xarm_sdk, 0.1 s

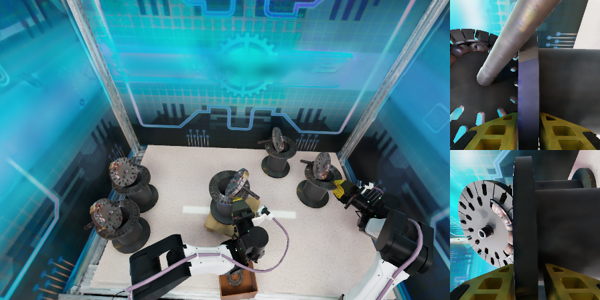R 458 -404 155, 75 67 0, -1 1 -100, 18. L 316 16 227, 95 33 0, 0 1 -100, 15. Camera -59 43 895, 68 3 -73, 5 -100 1
right.set_servo_cartesian([457.6, -403.8, 155.4, -90.3, 0.7, -48.2])
right.set_gripper_position(168)
left.set_servo_cartesian([316.4, 16.1, 226.6, -90.0, 0.5, -71.0])
left.set_gripper_position(141)

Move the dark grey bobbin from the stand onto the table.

right.set_servo_cartesian([457.7, -402.9, 151.3, -90.4, 2.1, -48.2])
right.set_gripper_position(378)
left.set_servo_cartesian([315.5, 17.3, 226.0, -90.3, 1.0, -70.5])
left.set_gripper_position(312)
